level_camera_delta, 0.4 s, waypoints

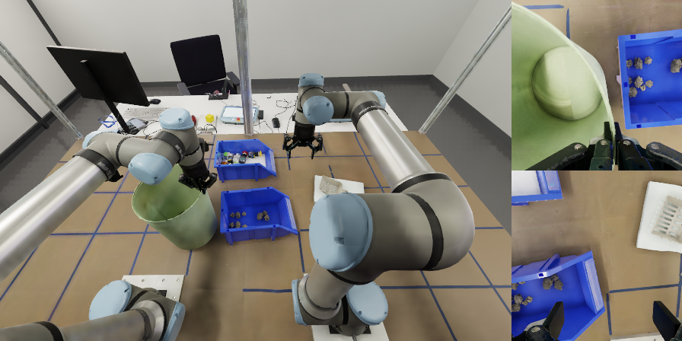R 168 610 589, 1 99 -15, 100 -2 -9, 88. L -206 601 426, 0 100 0, 100 0 0, 4. Camera 917, -2 76 65, 100 3 0

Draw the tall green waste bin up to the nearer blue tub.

L502506500501501500496
